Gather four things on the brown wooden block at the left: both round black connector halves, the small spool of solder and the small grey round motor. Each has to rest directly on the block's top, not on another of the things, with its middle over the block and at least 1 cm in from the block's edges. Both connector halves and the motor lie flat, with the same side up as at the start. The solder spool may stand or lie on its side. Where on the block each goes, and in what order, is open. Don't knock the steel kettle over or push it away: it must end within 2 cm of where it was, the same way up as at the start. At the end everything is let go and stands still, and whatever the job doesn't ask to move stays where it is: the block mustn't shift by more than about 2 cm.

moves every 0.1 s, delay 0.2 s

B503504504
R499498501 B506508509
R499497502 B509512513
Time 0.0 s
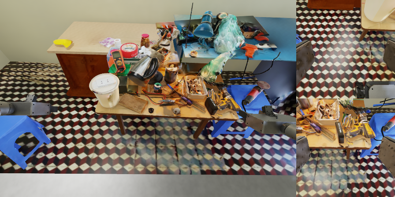C550 R614631338503563578600499496078e609606191 L390630341500582557600500500078e382623226 E500550

R499498501 B511514515
R499498501 B512515516
B512515517
B511515517
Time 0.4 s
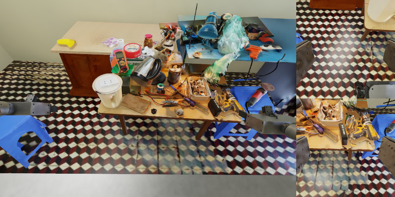C550 R614630338503563578600499496078e609605191 L389629341500582557600500500078e382622226 E500550

B511515517
B511515517
B511515517
B512515517
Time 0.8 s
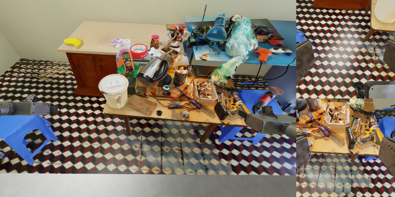C550 R612629341503563578600499497078e608604194 L387628343500582557600500501078e381622228 E500550

B512515517
B512515517
B511515517
B511515517
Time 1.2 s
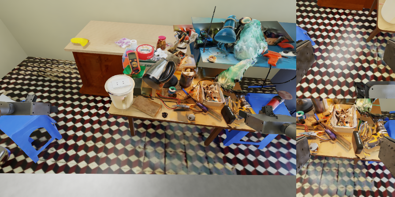C550 R613630337504563578600499495078e606605190 L389629343501582557600500499078e380622228 E500550

B511515517
B512515518
B512515517
B512515517
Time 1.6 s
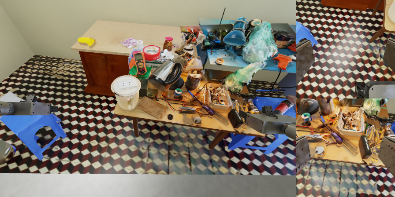C550 R614626338503563578600499496078e609601191 L389625341500582557600500500078e382618227 E500550

B511515517
B511515517
B511515518
B512515518
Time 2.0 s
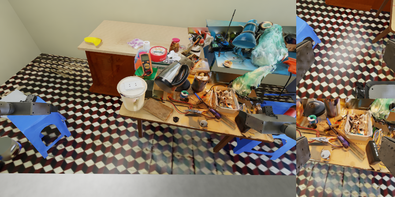C550 R613631339502563578600499497078e609606191 L388630340500582557600500501078e382624225 E500550

B512514517
B512514517
B512514517
B511515517
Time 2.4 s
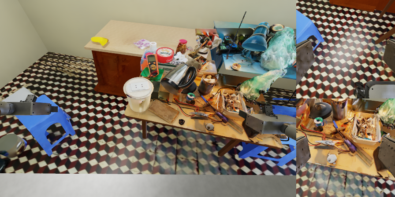C550 R614629340502563578600499497078e610604192 L389628341500582557600500501078e383622226 E500550

B511515517
B511515517
B511515517
B512515517
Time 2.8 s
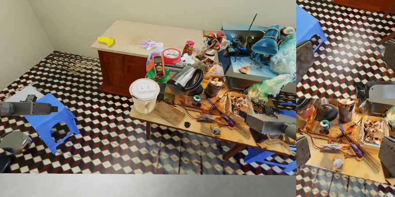C550 R613630340503563578600499496078e608605193 L388629344500582557600500500078e381622229 E500550

B509511513
B506507508
hold
hold
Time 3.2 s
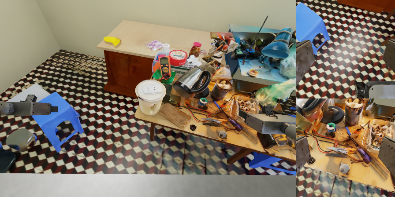C550 R613630340503563578600499497078e609605193 L388629342500582557600500501078e382623227 E500550

hold
hold
R494508501499500500500
R488515503498499500500
R476529506495498500490
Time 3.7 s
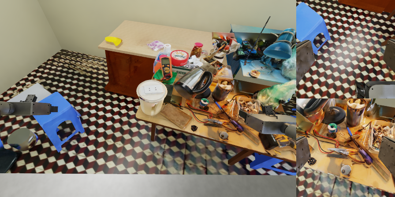C551 R613633335503563578600499497078e608609188 L388632338500582557600500500078e381625223 E500550

R468539508493498500490
R462545510493498501488
R460548510493498501491
R460549510492498501493
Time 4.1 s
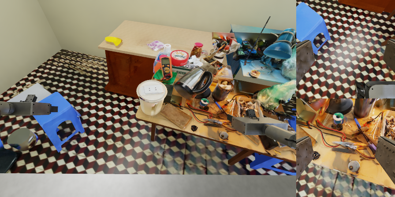C551 R603647338501569572600499499068e602613193 L388632338500582557600500500078e381625223 E500550

R461550510492498500495
R461550511493497500500
R461550510493497500500
R467548512494498500500
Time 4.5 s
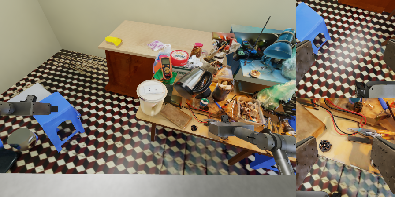C551 R587669341499577564600499502060e593619202 L388632338500582557600500500078e381625223 E500550

R472546515495499500500e500513529
R484533515e508511524
R494521514
R498510508
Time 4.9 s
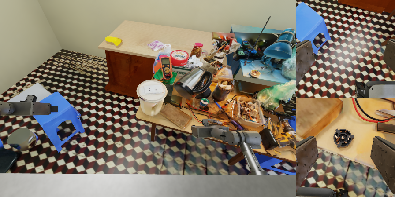C551 R573689346497582556600500505059e588623212 L388632338500582557600500500078e381625223 E500550

R500502502
hold
hold
hold
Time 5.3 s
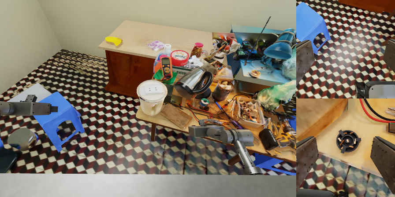C551 R572693348497583556600500505059e590625216 L388632338500582557600500500078e381625223 E500550

hold
R501507505499500501500
R503513511
R502515513
R500516512
R499511509
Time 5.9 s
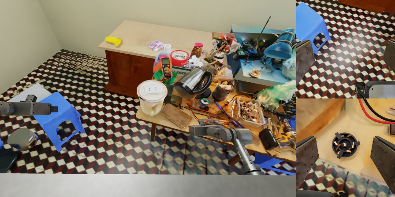C551 R573696351497583556600501505059e591626219 L388632338500582557600500500078e381625223 E500550

R500507506e506502507
R500503503500499500460e506502504
R500500501500499500460
R500500500500500500460
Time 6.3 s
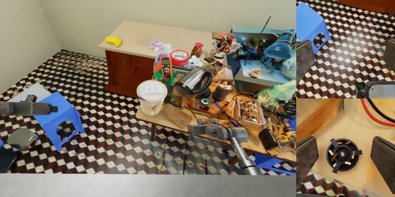C551 R574700354497583556600501505050e592627223 L388632338500582557600500500078e381625223 E500550

R500500500500500500467
R500500500500500500467
R500500500500500500467
R500493500
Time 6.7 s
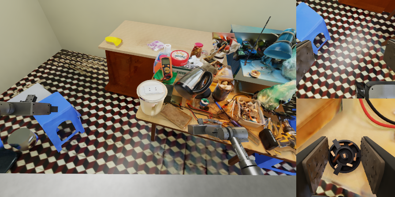C551 R574700355496583556600501505034e593627223 L388632338500582557600500500078e381625223 E500550

R500485500
R500482501
R500483500
R500490500
R500497500
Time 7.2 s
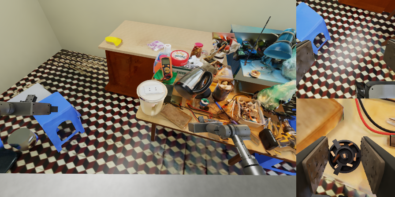C551 R574696355496583556600501506034e593627223 L388632338500582557600500500078e381625223 E500550

hold
hold
R499492501
R498483502501500499490
R489478513501496499490
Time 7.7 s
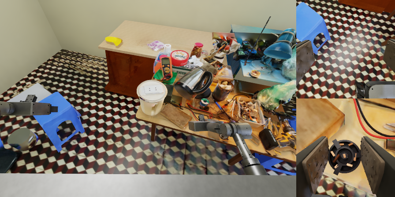C551 R573692355496583556600501506034e592627223 L388632338500582557600500500078e381625223 E500550

R479477523500493500490
R468483535500490500490
R461491542501487500490
R459495546501486500490
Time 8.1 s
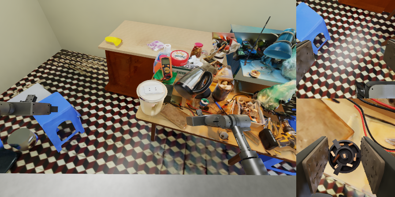C551 R567685361493583556599500513034e592628231 L388632338500582557600500500078e381625223 E500550

R458497547500486500490
R461501543500488500490
R466505539501489500490
R478516527501493500490
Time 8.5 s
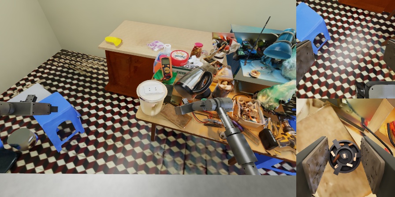C551 R550684379482583553595500533034e592630252 L388632338500582557600500500078e381625223 E500550

R488523517
R494519508
R498512502
R500506500500499500515
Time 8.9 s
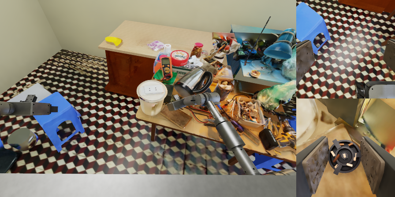C551 R542691389477582552592500540034e591628264 L388632338500582557600500500078e381625223 E500550

R500501500500499500515
R500500500500500500510
hold
hold
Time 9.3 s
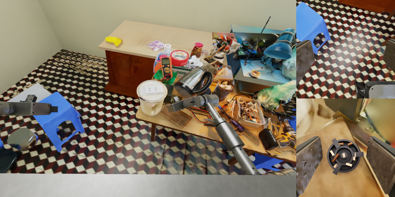C551 R542694389477582552591499541050e591628264 L388632338500582557600500500078e381625223 E500550

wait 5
R500491500
R500483500
R505479492
R509479484
R521484475498502500500
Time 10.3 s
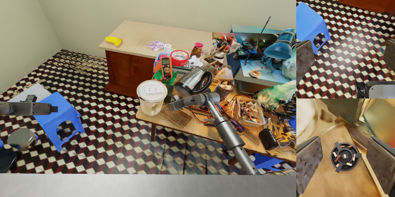C551 R542689389477582552591499541050e591628263 L388632338500582557600500500078e381625223 E500550

R533488468497504499500
R544495466496506498511
R551500465494508498511
R554501465494508499511
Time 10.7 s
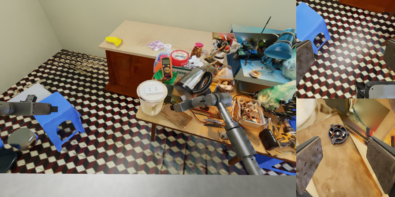C551 R552681379479584551593500538053e595629254 L388632338500582557600500500078e381625223 E500550

R554501465495508499507
R555502464494508498506
R554502464494508498500
R554503465494508499500
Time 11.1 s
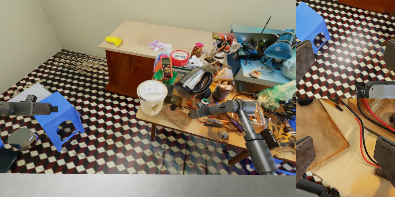C551 R574681364487588546596500527068e601630241 L388632338500582557600500500078e381625223 E500550

R554505465494508499500
R554505465495508499500
R553504465495508499500
R546509472495507499500
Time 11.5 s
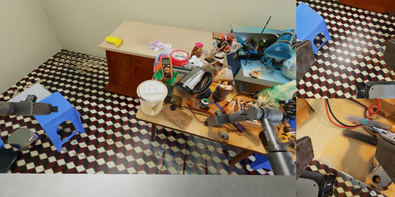C551 R593682351493591540599501516070e607628232 L388632338500582557600500500078e381625223 E500550

R539515478495506500500
R523518490497503500500
R509520500
R502512503
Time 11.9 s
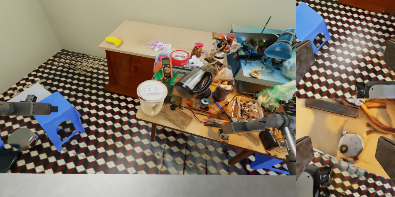C551 R614687339498594533600501505070e612626224 L388632338500582557600500500078e381625223 E500550

R500503501
hold
hold
hold
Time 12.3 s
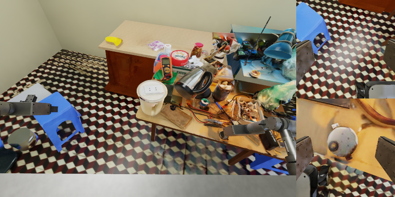C551 R616692338498595532600500505070e613626224 L388632338500582557600500500078e381625223 E500550

R498508503
R496515505
R497519505
R499519506
R499514505
R499508504
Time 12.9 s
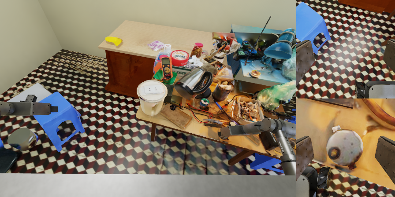C551 R615698340498595533600500505070e612626225 L388632338500582557600500500078e381625223 E500550

R500503502501500500460
R500501500501500500460
R500501499500500500460
R500500500500500500460
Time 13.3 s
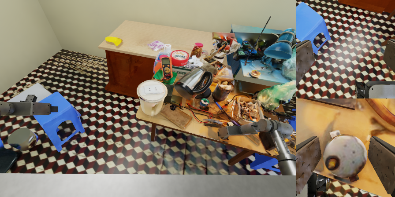C551 R615700342498594534600500505050e612627226 L388632338500582557600500500078e381625223 E500550

R500500500500500500460
R500500500500500500460
R500493500
R500485499
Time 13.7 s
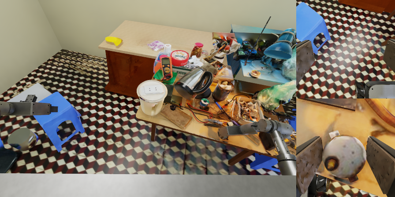C551 R615700343498594534600500505047e611627226 L388632338500582557600500500078e381625223 E500550

R500483498
R500484496
R501490497
R501497499
